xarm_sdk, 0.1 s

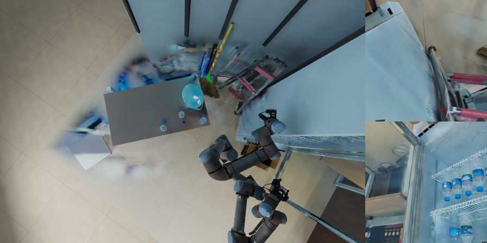R 151 -136 325, 86 -13 -49, 12 99 -5, 88. L 364 340 305, 39 8 -92, -26 97 -3, 87. Camera -272 614 1488, 6 9 -99, 82 -58 0
right.set_servo_cartesian([151.2, -135.8, 324.8, -173.6, 60.7, 178.8])
right.set_gripper_position(850)
left.set_servo_cartesian([363.6, 339.9, 305.3, -178.3, 23.4, -164.5])
left.set_gripper_position(843)

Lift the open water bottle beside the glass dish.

left.set_servo_cartesian([320.0, 451.3, 291.7, -176.9, 18.2, -141.9])
left.set_gripper_position(850)
